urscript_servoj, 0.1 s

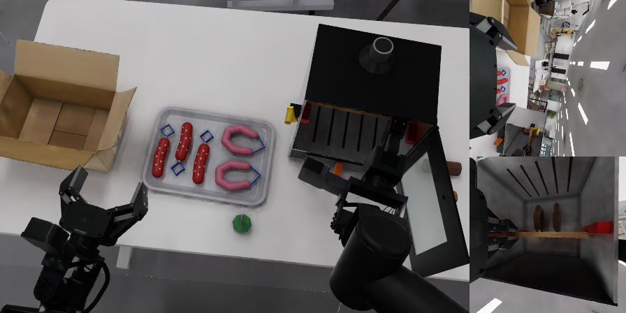R joints -28 -28 68 -90 22 65 -37, 547 -200 184, 98 -22 0, 0 0 100, 10. L joints 31 11 2 -102 19 -20 -9, 377 261 182, 99 -13 -3, -13 -98 14, 107. Camera 153 21 894, 37 6 -93, 17 -99 0
servoj([-0.4808, -0.4893, 1.1792, -1.5648, 0.3858, 1.1260, -0.6428]) # right
rq_move(231) # right
servoj([0.5430, 0.1981, 0.0320, -1.7849, 0.3358, -0.3540, -0.1652]) # left
rq_move(0) # left

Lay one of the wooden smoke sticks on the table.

servoj([-0.4879, -0.5066, 1.1844, -1.6079, 0.3924, 1.1520, -0.6251]) # right
rq_move(255) # right
servoj([0.5432, 0.2467, -0.0043, -1.7792, 0.3649, -0.3758, -0.1150]) # left
